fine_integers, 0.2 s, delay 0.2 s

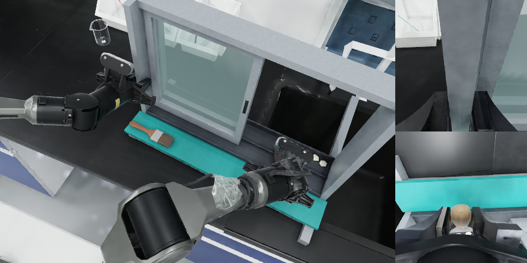R 327 -513 105, 34 -1 -94, 13 99 3, 26. L 440 -106 169, 91 -9 -41, -10 -100 0, 15. Camera -34 -440 817, 51 18 -84, 39 -92 4
32726,-51343,10473,1896,27828,123,2589,44021,-10562,16865,25908,-1247,16774,1544

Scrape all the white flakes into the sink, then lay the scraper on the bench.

34468,-51371,10784,1872,27761,35,0,44019,-10562,16865,25902,-1248,16769,0
